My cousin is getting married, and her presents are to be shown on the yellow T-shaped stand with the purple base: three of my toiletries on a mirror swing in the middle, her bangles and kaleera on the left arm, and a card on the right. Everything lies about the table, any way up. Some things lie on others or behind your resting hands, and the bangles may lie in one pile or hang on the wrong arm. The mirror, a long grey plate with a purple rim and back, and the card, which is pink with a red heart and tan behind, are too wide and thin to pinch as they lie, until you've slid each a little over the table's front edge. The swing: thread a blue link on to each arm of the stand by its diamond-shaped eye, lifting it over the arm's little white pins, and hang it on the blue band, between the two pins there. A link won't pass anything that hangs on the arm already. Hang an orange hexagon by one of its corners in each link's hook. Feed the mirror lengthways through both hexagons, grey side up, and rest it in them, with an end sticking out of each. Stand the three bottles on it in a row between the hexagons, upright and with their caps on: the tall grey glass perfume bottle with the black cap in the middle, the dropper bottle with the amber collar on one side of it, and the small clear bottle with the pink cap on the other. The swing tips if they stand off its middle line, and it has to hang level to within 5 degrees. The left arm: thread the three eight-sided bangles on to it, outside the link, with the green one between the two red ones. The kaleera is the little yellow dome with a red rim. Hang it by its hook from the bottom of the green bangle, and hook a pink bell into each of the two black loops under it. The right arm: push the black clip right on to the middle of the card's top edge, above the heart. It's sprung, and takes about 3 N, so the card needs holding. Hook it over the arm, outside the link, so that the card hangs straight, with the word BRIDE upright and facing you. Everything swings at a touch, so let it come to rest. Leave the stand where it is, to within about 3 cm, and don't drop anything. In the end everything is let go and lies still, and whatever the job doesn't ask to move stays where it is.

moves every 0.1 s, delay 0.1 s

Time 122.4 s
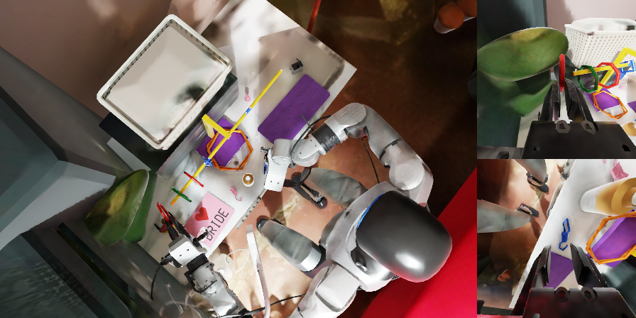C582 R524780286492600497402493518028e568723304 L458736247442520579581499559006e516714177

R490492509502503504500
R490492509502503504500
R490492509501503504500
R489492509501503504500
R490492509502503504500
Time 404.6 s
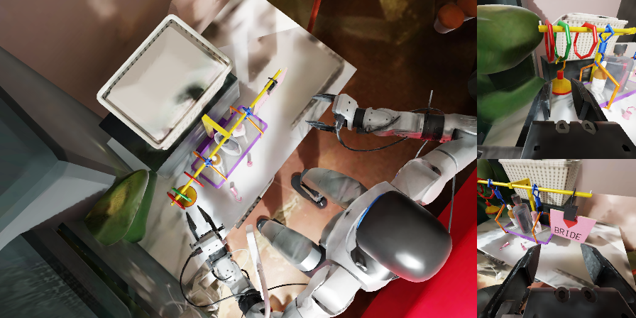C582 R544745316410535526528500596060e629713294 L469754252448495585585503552026e519733185

L501504498
L501504498
L501504498
L501504498
L501504498
L501504498
L501503498
L501503499
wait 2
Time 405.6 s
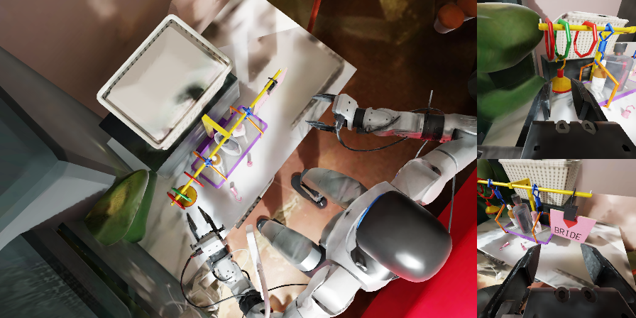C582 R544745316410535526528500596060e629713294 L470754252448495585585503552026e519733184

hold
L505503499493500505500
L510505500487501509500
L517507502482503513500
L519508503481504513500
L518508502481504513500
L518508502481503513500
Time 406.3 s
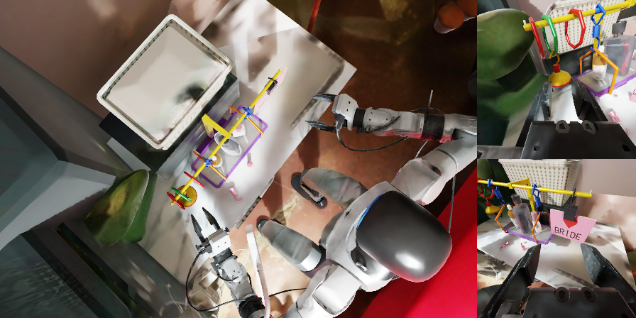C582 R544745316410535526528500596060e629713294 L473756251448505585583525549026e519728181

L517509502481504513500
L516508502481505514500
L515508502482507514500
L514508502483508514500
L513508502483509514500
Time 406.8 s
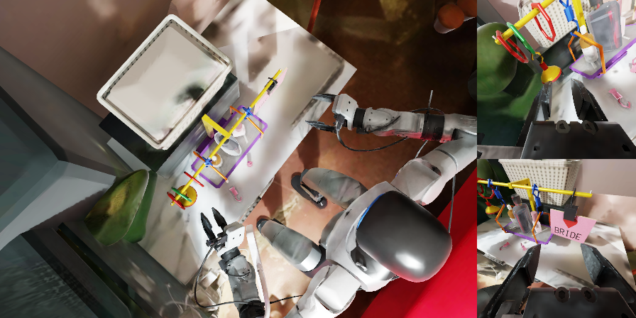C582 R544745316410535526528500596060e629713294 L479758251451518585578553533026e517721179

L512507502484511514500
L511507502484512513500
L510507503485513513500
L509507503485514513500
L508507502485514513500
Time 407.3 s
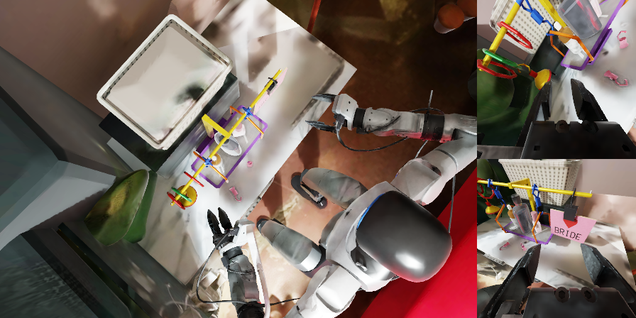C582 R544745316410535526528500596060e629713294 L483760253460529587568573507026e515717179

L507507501486515512500
L507507501486516512500
L506507501486516512500
L505508501486516512500
L505508501487516511500
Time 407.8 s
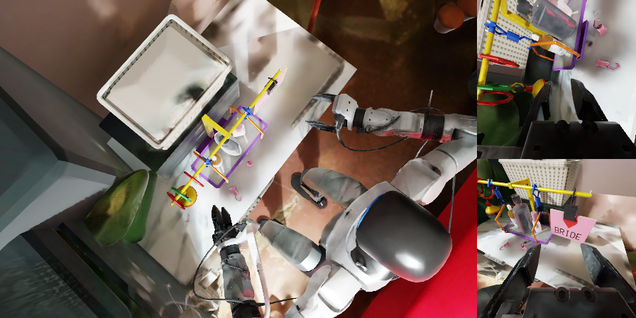C582 R544745316410535526528500596060e629713294 L486762254474540588553582477026e513714180

L504508500486516511500
L505507499486516511500
L504507499486516512500
L504507499486516512500
L503508499486515512500
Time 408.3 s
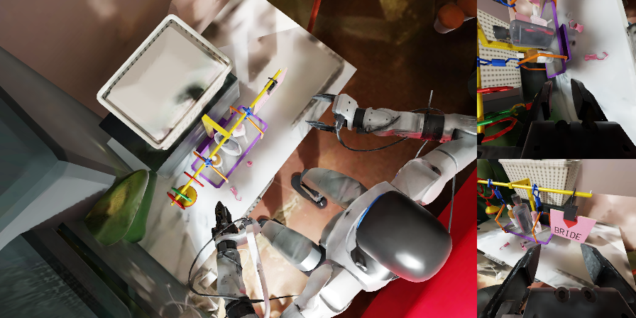C582 R544745316410535526528500596060e629713294 L489764256488554584530582452026e511713182

L503508500487515511500
L503508500487515511500
L503507500487516511500
L503507500487516512500
L503507500487515512500
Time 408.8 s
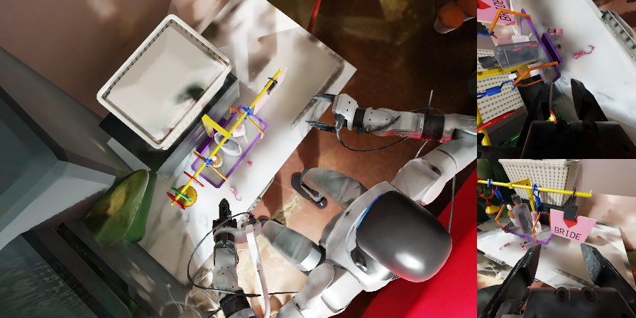C582 R544745316410535526528500596060e629713294 L491766257497567574502574433026e508712185

L503507499486515512500
L503507500486515511500
L503507500487516511500
L502507500487515511500
L501507499487515512500
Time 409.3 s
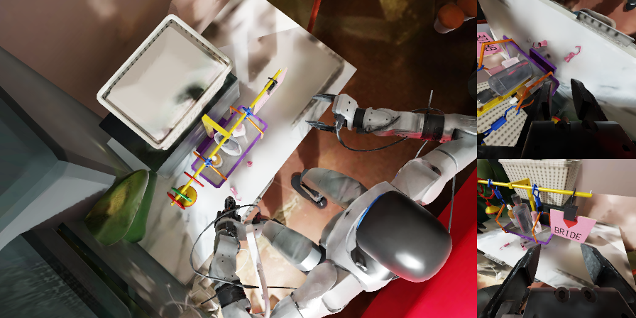C582 R544745316410535526528500596060e629713294 L493768258502580560473558423026e505713190

L501506500487515512500
L501506500487515512500
L501506500487515512500
L501507500487515512500
L501507501487515512500
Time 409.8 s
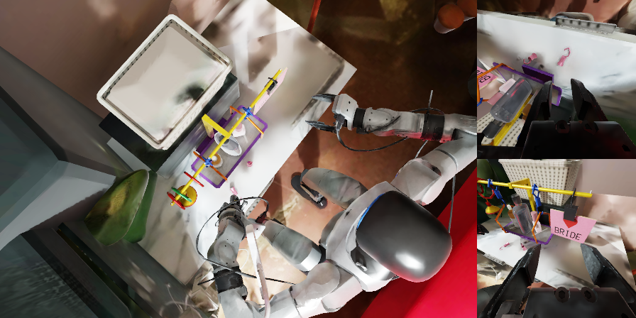C582 R544745316410535526528500596060e629713294 L496771259500590544446537424026e502714197

L501508501487515512500
L501509502487515513500
L502511503487514513500
L502511504490511511500
L501511503493507509500
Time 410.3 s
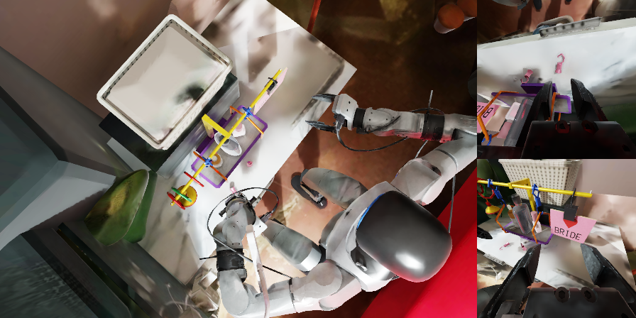C582 R544745316410535526528500596060e629713294 L499775260494596528425514435026e500716205

L499509503496504507500
L499506505497503506500
L499506505498503505500
L499506505498503505500
L499505506498503505500
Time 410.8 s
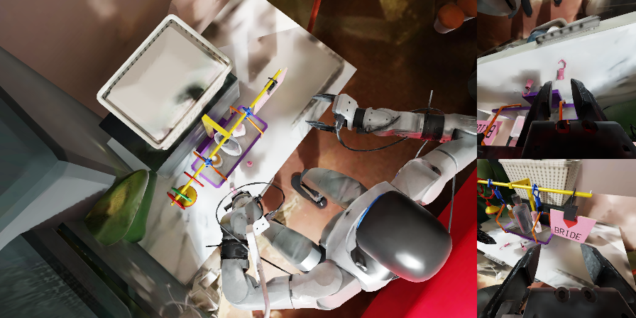C582 R544745316410535526528500596060e629713294 L501779261489597522420504441026e501719210

L499504505498502505500
L497502503499501504500
L496499503
L497498503
L497498503
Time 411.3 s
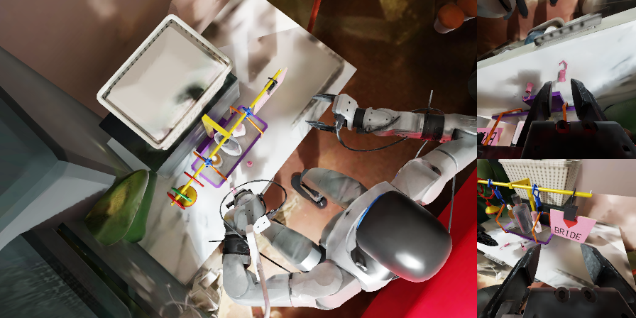C582 R544745316410535526528500596060e629713294 L501781262486597520418500442026e501720212

L498498503
L498498503
L498498503
L498498503
L498499503
L498499503
L498499502
L498499502
L498499502
L498499501
L498499501
L498499501
L498499501
L498499501
L498499501
hold
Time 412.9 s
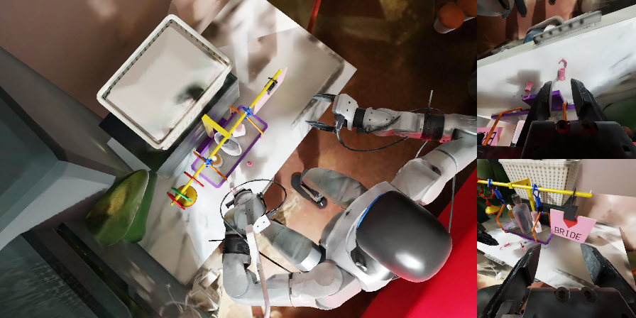C582 R544745316410535526528500596060e629713294 L501781262485597520418499442026e501720212

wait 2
L497507502498501497500
L495515504495501494500
L492520503494501493500
L492521501493500493500
L492519499494500495500
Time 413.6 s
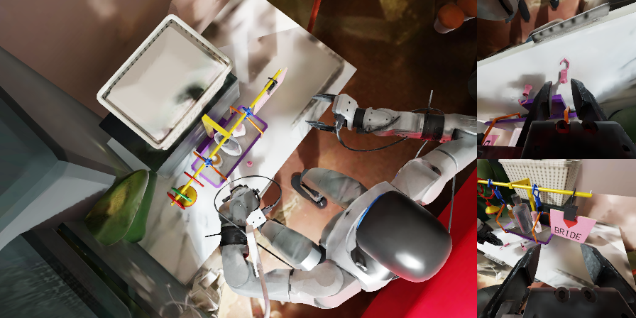C582 R544745316410535526528500596060e629713294 L499785265491598516417502444026e501720217

L494517499496500497500
L495515498
L496513499
L498508499
L499505498
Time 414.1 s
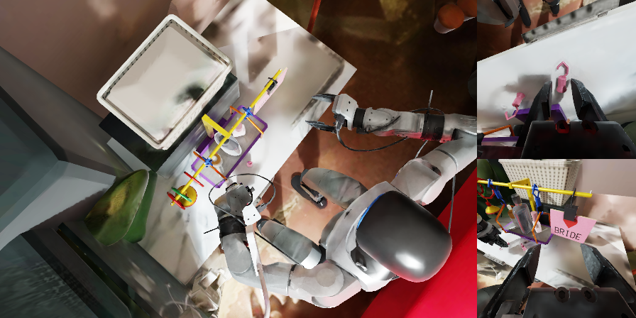C582 R544745316410535526528500596060e629713294 L497791265495599513417503444026e503722223

L500502499499500499475
L501502499499500499475
L500501499499500500488
L500501499500500500490
L501501499500500500490
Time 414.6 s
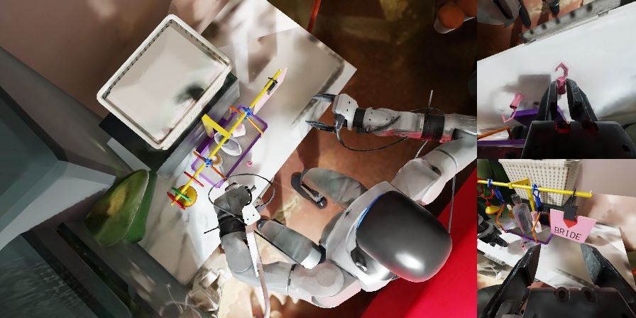C582 R544745316410535526528500596060e629713294 L497792265495599512417503444011e503722223

L501501499500500500490
L502493498
L502485496
L508480494
L515478495
L513485498
